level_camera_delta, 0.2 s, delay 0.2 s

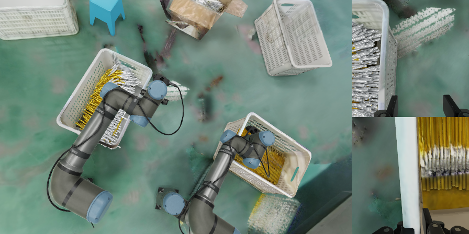R 642 1219 155, -4 100 1, 85 4 -53, 13. L 124 1078 369, 8 97 22, 94 0 -35, 59. Camera 1503, 21 95 24, 98 -22 0

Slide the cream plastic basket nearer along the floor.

R487497503501500500487 L500500500500500500499
